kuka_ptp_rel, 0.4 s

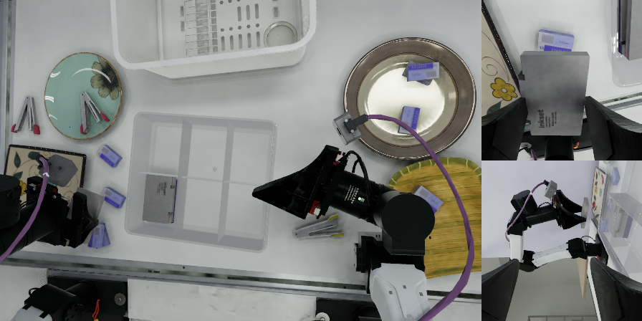R joints 0 85 23 62 -68 91, 268 -133 190, 36 93 0, -1 1 -100, 79. L joints -16 66 53 -60 1 2, 199 249 110, 26 -10 -96, -31 -95 1, 60. Camera 298 -197 707, 2 20 -98, 1 -98 -20

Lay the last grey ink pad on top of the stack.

R: GRIP(79.0)
L: PTP_REL {A1 -17.43, A2 11.26, A3 5.02, A4 4.82, A5 -8.19, A6 -21.04}
L: GRIP(47.0)
